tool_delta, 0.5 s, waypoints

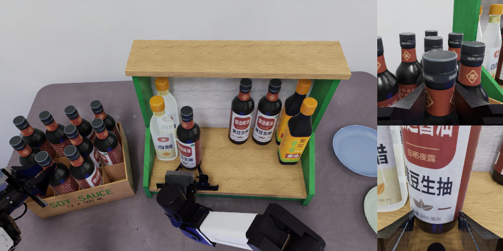R -35 780 432, 8 26 96, 100 -2 -8, 47. L -394 656 380, 59 1 81, 81 -3 -59, 28. Camera 871, -4 80 60, 100 5 0

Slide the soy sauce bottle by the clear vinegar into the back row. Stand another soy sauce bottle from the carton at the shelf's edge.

R521509574539500491499 L604503499500501505482
